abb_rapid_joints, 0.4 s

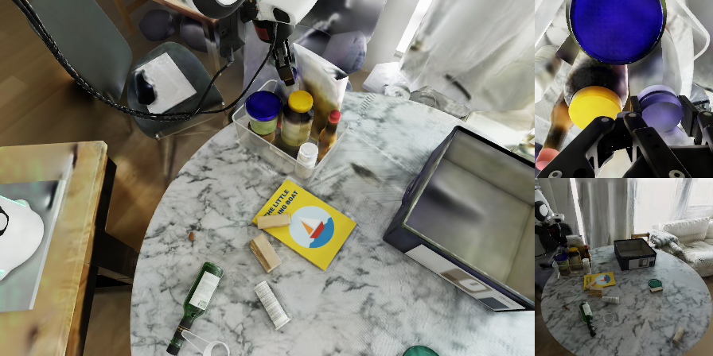R joints 16 25 10 -104 -19 142 37, 646 290 181, 25 -1 -97, -1 100 -1, 39. Camera 561 -215 661, 4 45 -89, 100 -7 0
MoveAbsJ [16.2,24.5,10.5,-103.8,-18.7,141.7,36.9], vmax, fine, tool0;
g_MoveTo 39.5;

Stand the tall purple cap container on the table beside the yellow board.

MoveAbsJ [16.0,22.9,10.7,-104.8,-18.2,141.5,36.5], vmax, fine, tool0;
g_MoveTo 0.0;
